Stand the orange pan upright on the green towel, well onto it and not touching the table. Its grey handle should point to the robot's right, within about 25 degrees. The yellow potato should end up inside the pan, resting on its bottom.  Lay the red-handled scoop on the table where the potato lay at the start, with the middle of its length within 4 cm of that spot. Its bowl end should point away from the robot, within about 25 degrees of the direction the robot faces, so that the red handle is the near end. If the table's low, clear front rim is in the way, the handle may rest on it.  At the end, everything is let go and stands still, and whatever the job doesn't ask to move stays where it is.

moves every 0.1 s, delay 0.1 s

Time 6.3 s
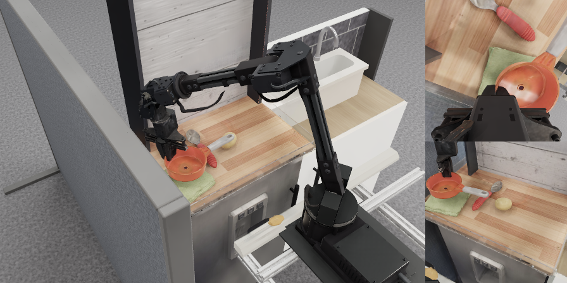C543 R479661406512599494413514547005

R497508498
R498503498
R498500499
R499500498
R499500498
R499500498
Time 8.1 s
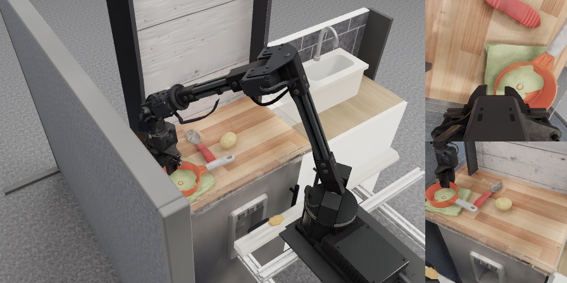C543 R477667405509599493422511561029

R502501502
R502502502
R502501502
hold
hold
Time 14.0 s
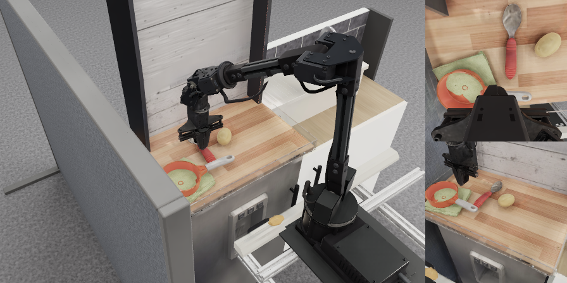C543 R496655411499600501411500454000

R501498504500506501540
R505498511500512501540
R515499527500526500540
R523499541501537500527
R527500546501540501514
R527501543500537500505
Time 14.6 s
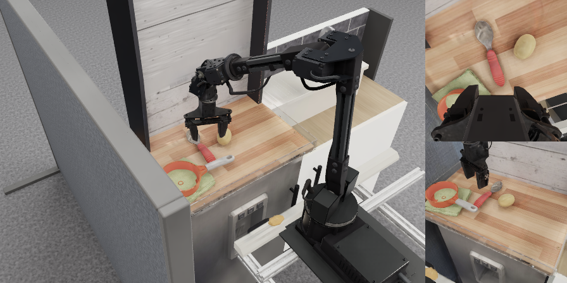C543 R502655422498600502400498494055

R520507532500527500500
R514514523500519500500
R507516511500510500500
R504515505500504500500
R502508502
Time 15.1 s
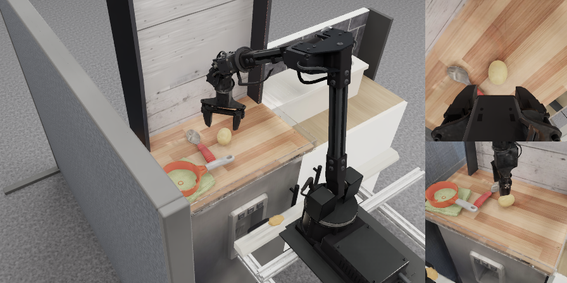C543 R507659432498600502403498522055

R502504501
R502502502
R502501502
R503501501
R502501501
R501501501
hold
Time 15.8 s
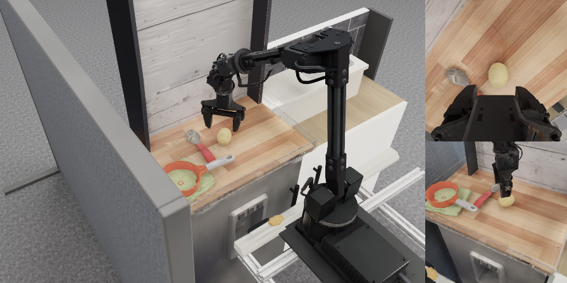C543 R507660432499600501403499523055

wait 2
R500508500
R500517500
R501522499
R502522498
R501516498
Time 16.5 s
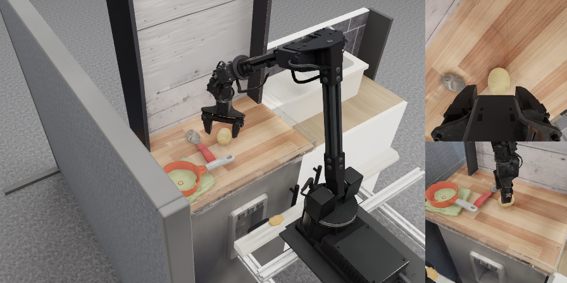C543 R507668433498600502403498524055

R501511499
R500505500499500500460
R501502499499500500460
R501500499500499499460
R500499500500499500470
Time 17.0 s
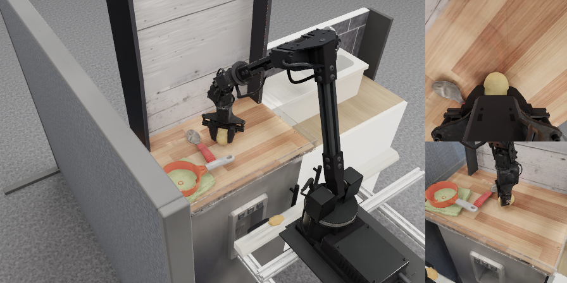C543 R507670433499600502403499524030

R500500499500500500471
R500500499500500500471
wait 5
R497487499500498500490
R495473499500495500490
R486464486501481500490
R478461475502469502490
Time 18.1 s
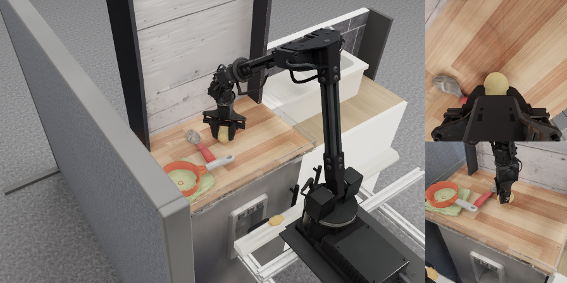C543 R508664431500600500401500517029

R470468461501458502490
R466476453501451501490
R465487449501448501490
R466494447500448501490
R471498454500456500490
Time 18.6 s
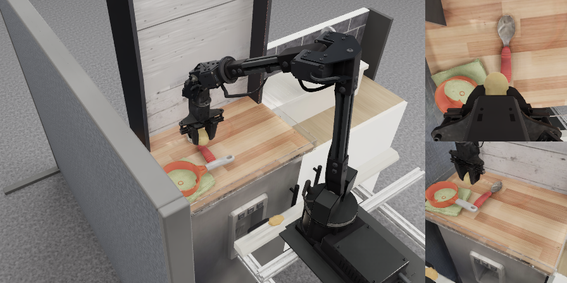C543 R494655410498600501421500439029

R475499460500463501490
R483503473500476501490
R489508482500486500490
R494509492500493500490
R497510496500497500490
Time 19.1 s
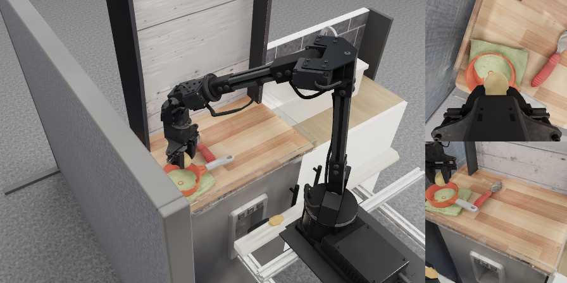C543 R487656399498600501449500414029

R498506497
R498502497
R498500498
R498500498
R498501498
R498500498
R498500498
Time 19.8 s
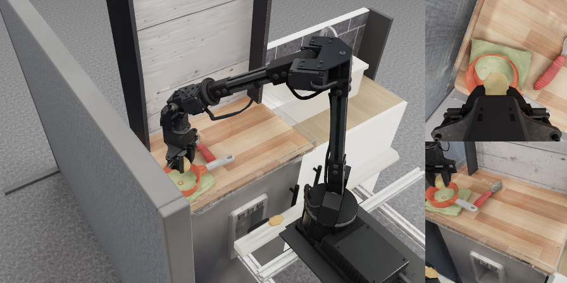C543 R487658399498600501449500414029

hold
hold
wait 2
R500507500
R500516500
R501520499
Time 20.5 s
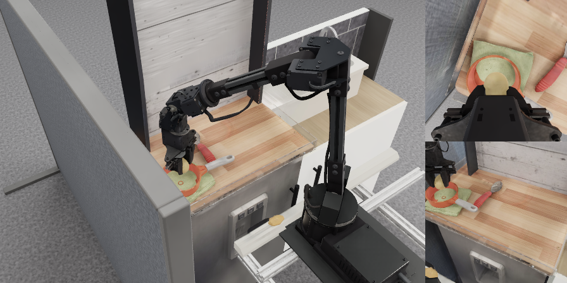C543 R487660399497600501449500414029

R502521499
R501515499
R501511499
R501505499499500500515
R501502499499500500515
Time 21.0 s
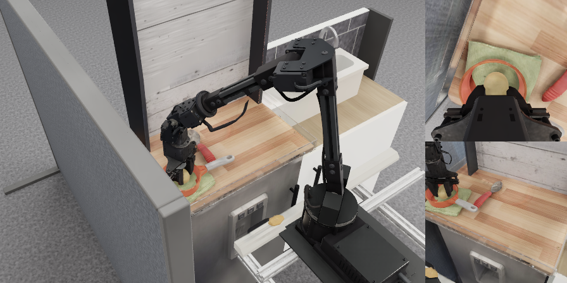C543 R487667398498600501450500414030

R500500500500500500513
hold
hold
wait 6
R498488501
R497475501
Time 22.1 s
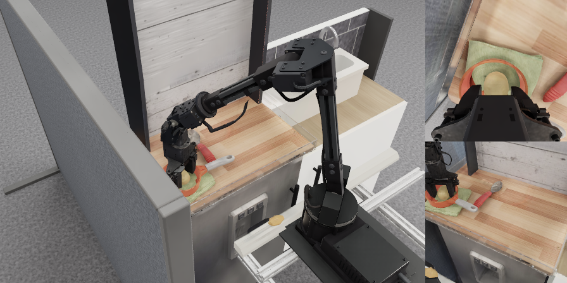C543 R487667398499600501450500413043

R500471506500503500493
R502469512501506502493
R512481527501516502495
R519490541501524501500
R525498550500530500500
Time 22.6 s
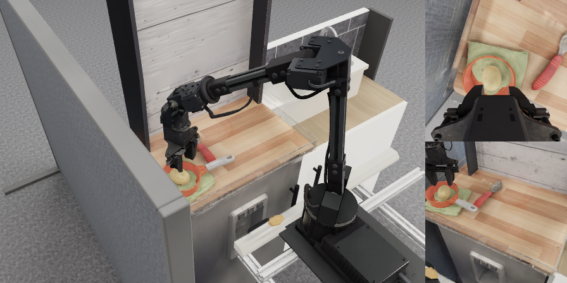C543 R490657405499600501438500422037

R526501549500529501500
R522510539500523501500
R517520529500517500500
R509521516500510499500
R505517508500505499500
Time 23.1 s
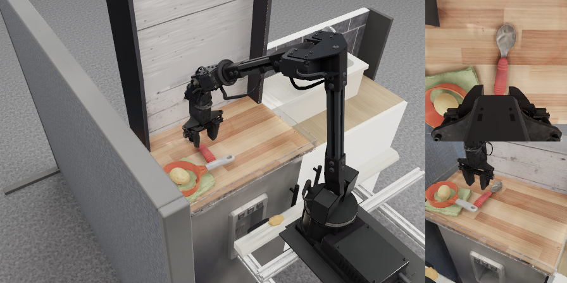C543 R497662421498600501416499446037

R503509503
R503504502
R503501502
R503500502
R502500502
R502500502
R502500502
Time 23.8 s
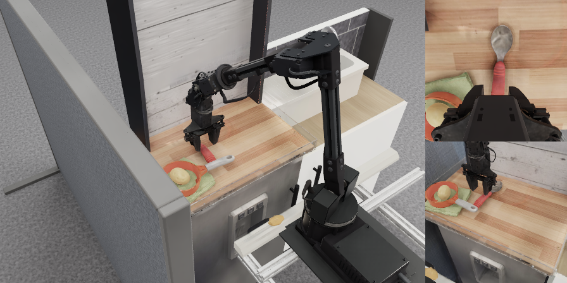C543 R498664421499600501415499447037

hold
hold
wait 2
R500507500
R500514500
R501518500
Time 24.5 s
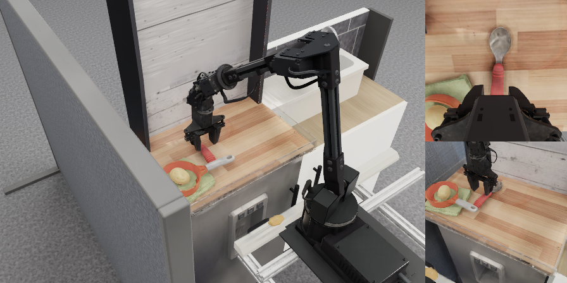C543 R498667422498600502415499448037

R501519499
R501514499
R501510499
R500505500500499500464
R500502500500499500464
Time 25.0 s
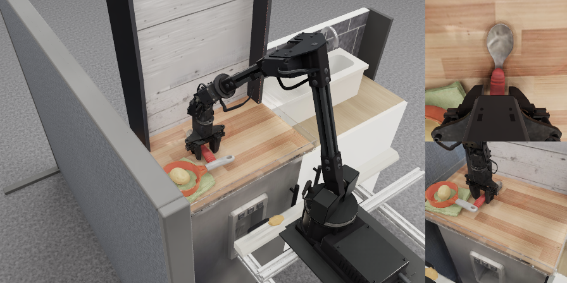C543 R498673422498600501415499448023

R500501500500500500477
R500501500500500500480
R500501500500499500480
R500501500500499500480
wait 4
R500490502
R500480505
R510476512500498500490
R519474520501496501490
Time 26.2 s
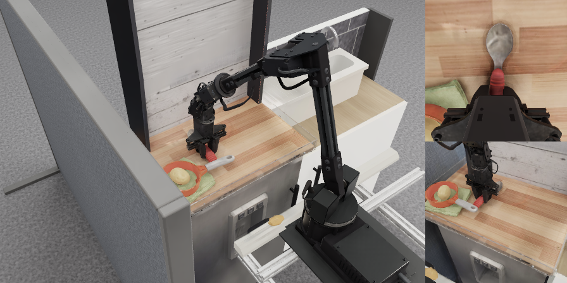C543 R499670423500600500415500447021

R529482519501497501490
R535490515501497502490
R530498508
R523504502500500500490
R510505501
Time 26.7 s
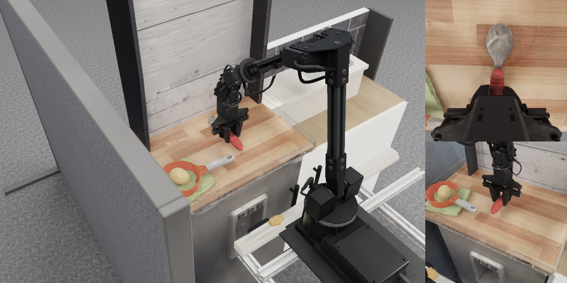C543 R514667429500600500419500442021

R503504501
hold
hold
hold
hold
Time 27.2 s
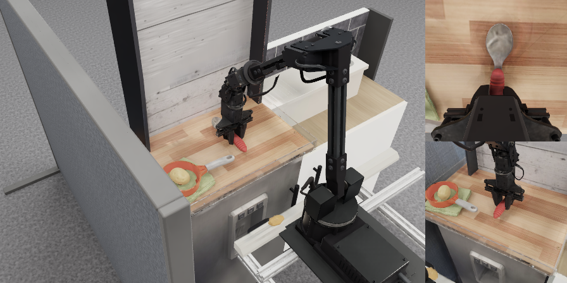C543 R514668429499600501419500442021

R500505500
R499512500
R500513499
R500510499
R500505499500499500522
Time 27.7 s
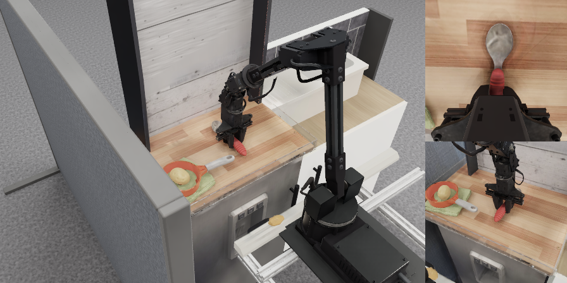C543 R514672429499600501419500442021

R500502499500500500522
R500500500500500500519
hold
hold
hold
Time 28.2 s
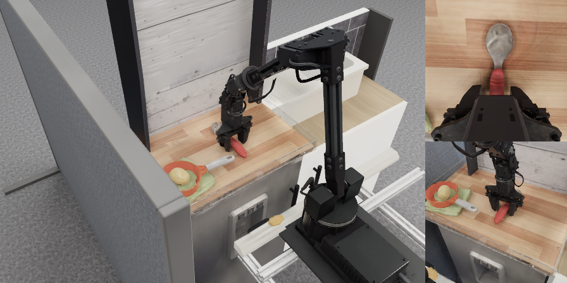C543 R514672429499600501419500441041

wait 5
R499487501
R497474503
R497465503501500501514
R497460504503500502514
R499462502502500502509
R499465501
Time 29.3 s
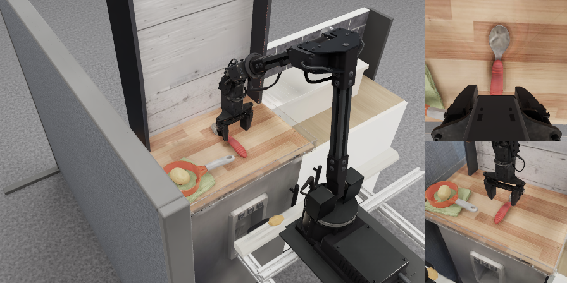C543 R514659429500600500419500441055

R500474501
R499480501
R500489501
R499494502
R499496502
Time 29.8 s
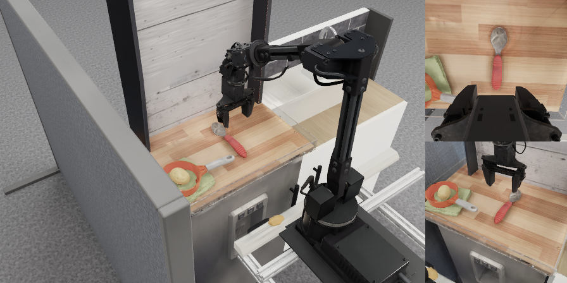C543 R515652429499600501419500441055

R500496501
R499496501
R499497501
R500497501
hold
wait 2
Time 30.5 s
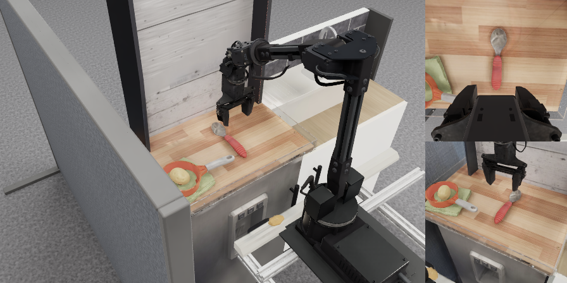C543 R514651429499600501419500441055

hold
hold
hold
hold
hold
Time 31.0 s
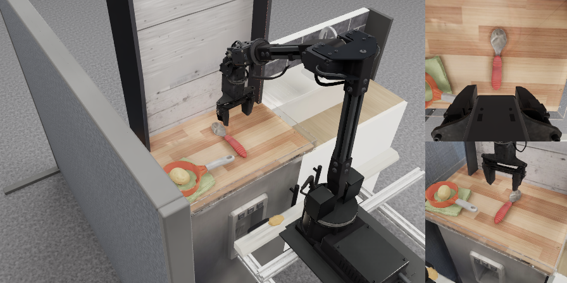C543 R514651429499600501419500441055

hold
hold
hold
hold
hold
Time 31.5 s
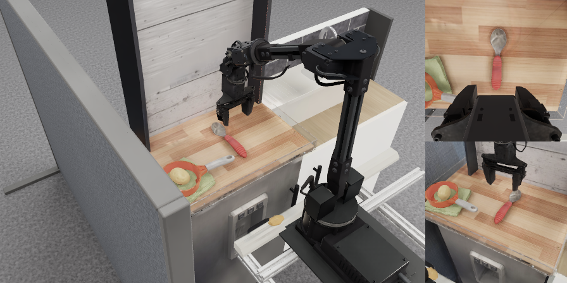C543 R514651429499600501419500441055

hold
hold
hold
hold
hold
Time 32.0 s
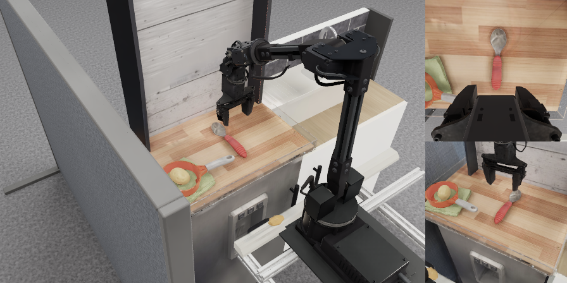C543 R514651429499600501419500441055

done
